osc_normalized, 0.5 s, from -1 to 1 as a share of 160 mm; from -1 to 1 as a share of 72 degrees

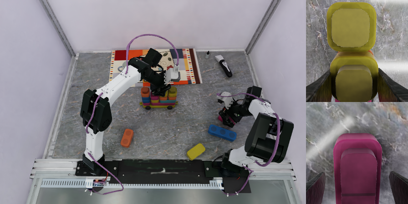R 254 -350 27, 32 38 -87, 77 -64 0, 67. L 349 -16 145, 2 -64 -77, -100 -2 -1, 42. Camera -167 8 951, 49 3 -87, 1 -100 -3

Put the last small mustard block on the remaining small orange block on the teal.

[0.000, 0.000, 0.000, 0.000, 0.000, 0.000, -0.55, 0.000, 0.000, 0.000, 0.000, 0.000, 0.000, 0.45]
